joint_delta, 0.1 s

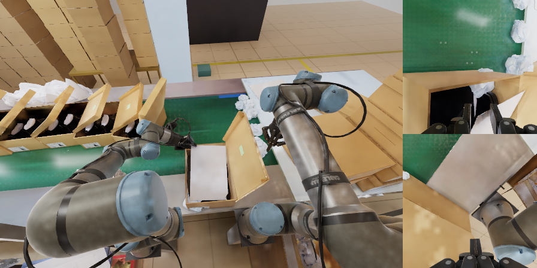R joints -92 -72 -104 -116 107 44, 250 -337 331, -35 27 -90, -74 -67 9, 0. L joints -82 -86 -131 -59 44 7, 409 2 163, 5 -72 -69, 5 -69 73, 27. Camera -93 -16 912, 62 -4 -79, -9 -100 -2

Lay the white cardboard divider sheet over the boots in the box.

R500500500500500500501 L431491535535643404499
